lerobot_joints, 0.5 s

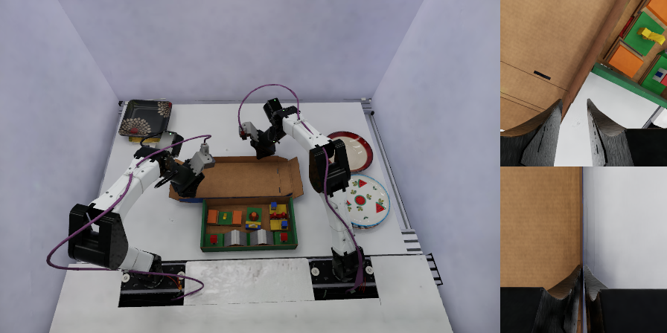R joints 22 137 117 -59 -38 -63, 429 -49 49, -7 63 -78, 100 1 -9, 2. L joints -16 85 63 -54 24 40, 257 184 105, 11 -46 -88, -86 -48 14, 26. Camera -158 4 953, 51 -2 -86, -3 -100 1
{"right_j1.pos": 21.9, "right_j2.pos": 136.6, "right_j3.pos": 117.4, "right_j4.pos": -58.8, "right_j5.pos": -37.8, "right_j6.pos": -62.7, "right_grip.pos": 3, "left_j1.pos": -16.2, "left_j2.pos": 84.9, "left_j3.pos": 63.4, "left_j4.pos": -54.0, "left_j5.pos": 24.1, "left_j6.pos": 40.2, "left_grip.pos": 28}

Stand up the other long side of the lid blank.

{"right_j1.pos": 21.5, "right_j2.pos": 136.3, "right_j3.pos": 116.6, "right_j4.pos": -58.4, "right_j5.pos": -36.4, "right_j6.pos": -64.3, "right_grip.pos": 0, "left_j1.pos": -21.1, "left_j2.pos": 81.4, "left_j3.pos": 63.0, "left_j4.pos": -59.4, "left_j5.pos": 4.5, "left_j6.pos": 0.4, "left_grip.pos": 28}
